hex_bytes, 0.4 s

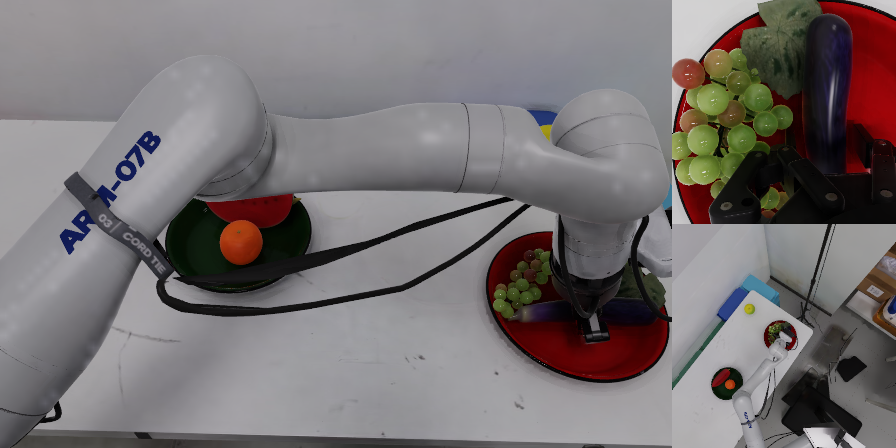R 348 621 366, 35 92 16, -1 18 -98, 50. Camera 647, 1 77 64, 100 -1 0

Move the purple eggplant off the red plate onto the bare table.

7FE81284680080080067A
